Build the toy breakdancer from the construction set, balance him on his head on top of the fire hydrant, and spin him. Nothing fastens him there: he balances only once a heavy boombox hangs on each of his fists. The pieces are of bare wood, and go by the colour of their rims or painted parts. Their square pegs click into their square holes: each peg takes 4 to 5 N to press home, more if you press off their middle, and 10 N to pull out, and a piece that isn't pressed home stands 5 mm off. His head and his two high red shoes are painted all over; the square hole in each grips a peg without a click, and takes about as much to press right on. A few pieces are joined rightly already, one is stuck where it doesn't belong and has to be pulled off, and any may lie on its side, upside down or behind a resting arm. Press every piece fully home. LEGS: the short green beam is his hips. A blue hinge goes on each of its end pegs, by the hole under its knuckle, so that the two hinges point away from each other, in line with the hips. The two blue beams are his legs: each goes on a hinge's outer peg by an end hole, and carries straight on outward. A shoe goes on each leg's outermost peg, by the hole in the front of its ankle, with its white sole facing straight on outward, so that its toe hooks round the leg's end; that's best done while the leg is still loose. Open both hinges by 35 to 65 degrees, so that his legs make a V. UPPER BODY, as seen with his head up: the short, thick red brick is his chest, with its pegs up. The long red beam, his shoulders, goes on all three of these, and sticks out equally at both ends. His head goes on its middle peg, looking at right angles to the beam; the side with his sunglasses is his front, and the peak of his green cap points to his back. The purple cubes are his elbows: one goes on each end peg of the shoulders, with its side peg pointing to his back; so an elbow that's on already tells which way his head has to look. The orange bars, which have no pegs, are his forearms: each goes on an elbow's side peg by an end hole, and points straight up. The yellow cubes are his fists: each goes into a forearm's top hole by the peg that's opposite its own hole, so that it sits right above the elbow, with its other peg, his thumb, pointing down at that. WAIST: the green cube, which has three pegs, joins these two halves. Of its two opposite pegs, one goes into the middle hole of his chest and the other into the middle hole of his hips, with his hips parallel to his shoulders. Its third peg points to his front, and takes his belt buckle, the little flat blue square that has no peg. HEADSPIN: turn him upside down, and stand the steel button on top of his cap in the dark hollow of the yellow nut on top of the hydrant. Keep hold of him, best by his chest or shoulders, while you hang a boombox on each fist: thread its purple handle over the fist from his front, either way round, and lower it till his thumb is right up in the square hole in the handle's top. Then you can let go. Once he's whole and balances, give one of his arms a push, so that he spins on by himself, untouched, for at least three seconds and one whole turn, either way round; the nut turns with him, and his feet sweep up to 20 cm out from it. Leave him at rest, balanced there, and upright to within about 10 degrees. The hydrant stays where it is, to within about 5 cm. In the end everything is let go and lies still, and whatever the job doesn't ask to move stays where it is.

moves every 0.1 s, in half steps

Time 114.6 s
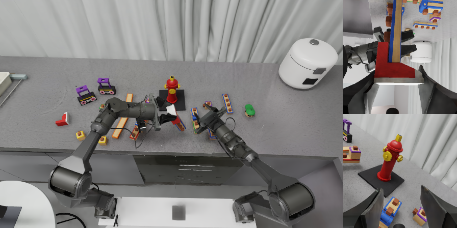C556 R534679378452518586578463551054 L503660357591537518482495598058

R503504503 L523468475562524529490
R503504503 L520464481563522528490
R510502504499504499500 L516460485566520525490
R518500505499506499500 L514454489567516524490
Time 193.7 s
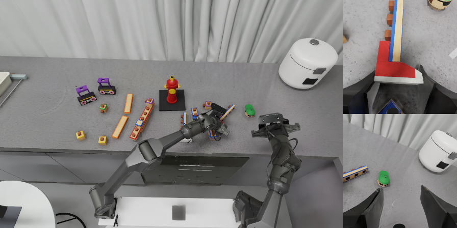C556 R602665357521538590591459496054 L564709377543579543575495434058

R534494506504512496500 L491500517513502510490
R530492508504510496500 L488500517513502510490
R528492509504508496500 L488498517513502510490
R528492509504508496500 L487500515513502510490
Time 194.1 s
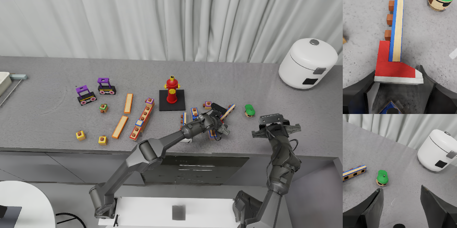C556 R603665357522538590591459495054 L564709377543579543575495434058

R525492509504508496500 L487500515513502510490
R524492510503508497500 L487500515513502510490
R524492510504508499500 L487500515513502510490
R524492510503508497500 L487500515513502510490
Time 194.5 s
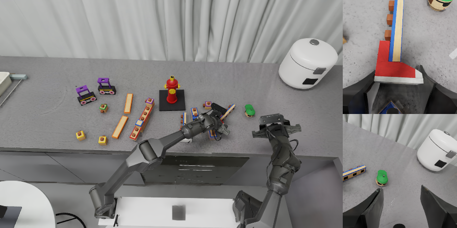C556 R603665357523538590591459494054 L564709377543579543575496434058

R524492510504508496500 L488500514511502509490
R524492510504508496500 L488498514510502507490
R524492510504506496500 L491498511507500504490
R521492510503506494500 L491498511506500503490
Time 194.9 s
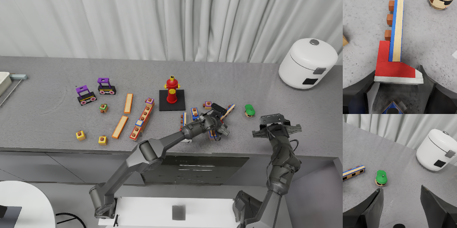C556 R603665357523537590591459494054 L564709377542579545574499433058

R521492510501506496500 L493498510506500503490
R521494510503506497500 L491498508504500504490
R521492510503506497500 L491498508
R520492512501506496500 L491496508
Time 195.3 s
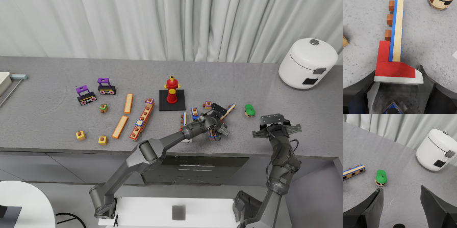C556 R603665357523538590591459494054 L564709377542579545574499433058

R520492512503506497500 L491496508
R521492510503506497500 L491496508
R522490512504506496500 L491496508
R521490510503506494500 L491496508
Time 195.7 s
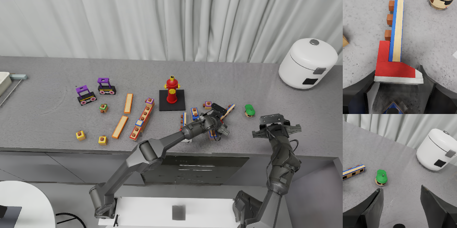C556 R603665357523538590591459494054 L564709378542579545574499433058

R521490510504506496500 L491498508
R521490510504506496500 L496498507
R522490512504506496500 L497498506
R522492512504506496500 L497496506
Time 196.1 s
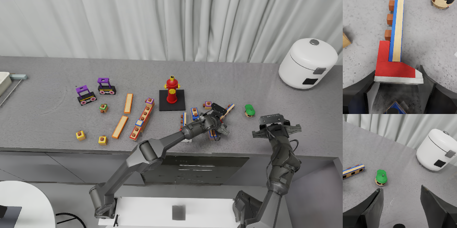C556 R603665357523538590591459494054 L563710378541579546574500433058

R522492512503506497500 L497496506
R522492512503506497500 L497496506
R522492512503506497500 L497496506
R522492512503506497500 L497498506
R522492512503506497500 L499498504
R522492512503506497500 L499498504
R524492510503506497500 L499496504
R521492510503506497500 L499496504
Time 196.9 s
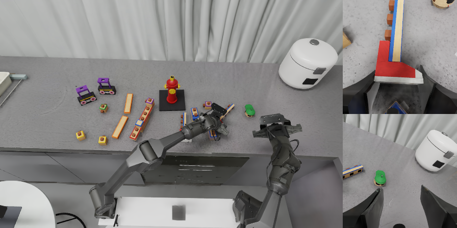C556 R604664357524537590590458493054 L563710378541579546574501433058

R515490507503504497500 L499498504
R513492507 L499498504
R511494506 L499496504
R511494506 L499498504
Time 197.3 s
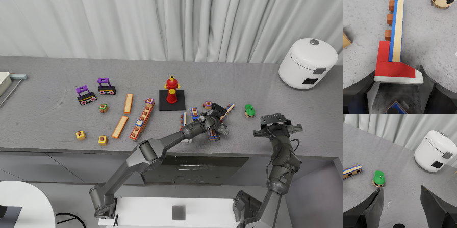C556 R604664357524536590590457493054 L563710378541579546574501433058

R511494506 L499498504
R511494506 L499496504
R511494506 L499496504
R511494506 L499496504
R510494504 L499498504
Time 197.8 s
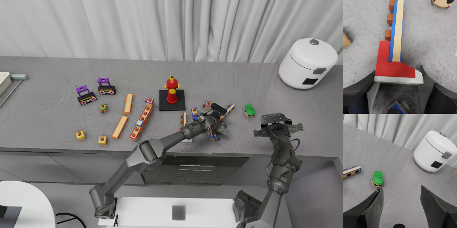C556 R605664357525536590590457492054 L563710378541579546574501433058

R506496503 L499498504
R504496501 L499496504
R503498503 L499496504
R503498503 L499498504
R503498503 L499498504
L499496504
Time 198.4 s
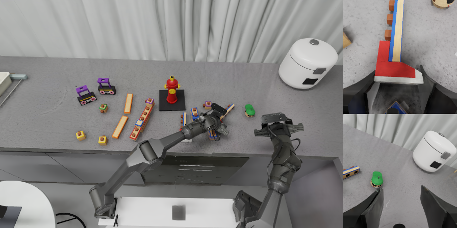C556 R605663358526536590590457491054 L563710378541579546574501433058

L499496504
L499498504
L499498504
L499496504
L499496504
L499498504
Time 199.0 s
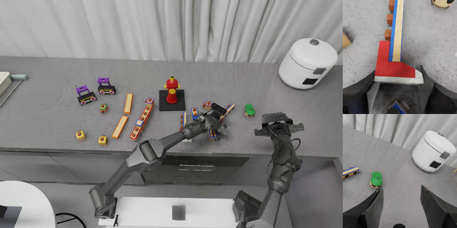C556 R606663358526535590590457491054 L563710378541579546574501433058

L499498504
L499498504
L499496504
L499496504501500499523
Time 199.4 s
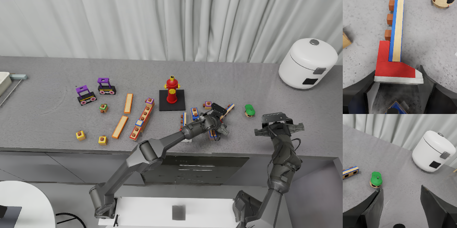C556 R606663358526535590590457491054 L563710378541579546574501433059

L499498504501500499523
L500498503501500499519
L500496503
L501494501
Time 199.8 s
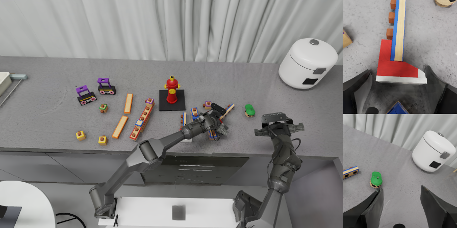C556 R606663358526535590590457491054 L563710378540579546574501433079

L503492500
L504490501
L504490501
L504490501
L504488501
L504488501
L504490501
L504488501
L504488501
L504488501
L504488501
L504488501
L504490501
L504490501
L503490500
L503490500
L503492500
L503490500
L503490500
L501490501
L503492500
L503490500
L503492500
L501492501
L503490500
L501492501
L501492501
L501492501
L503492500
R491502503499498504500 L483460483
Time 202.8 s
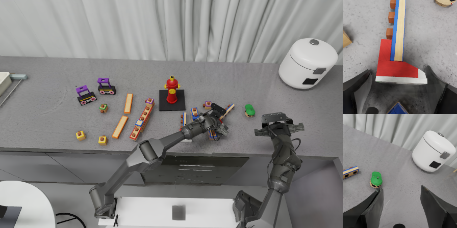C556 R606663358526535590590457491054 L562711378540580546574502433079

R481502507498496507500 L467432465
R467504512497494514500 L428400503511494497500
R457508513495492518500 L402380545521486496500
R454508513494490520500 L378384581528480498500
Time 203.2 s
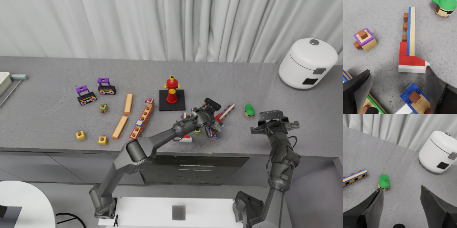C556 R600664360520538590593464495054 L551695379538576552576506436079

R455512510494490520500 L362394605531476501500
R453510509493492518500 L354404602532476502500
R455508508493492518500 L351408593532478505500
R456508506491492517500 L347408581534478506478
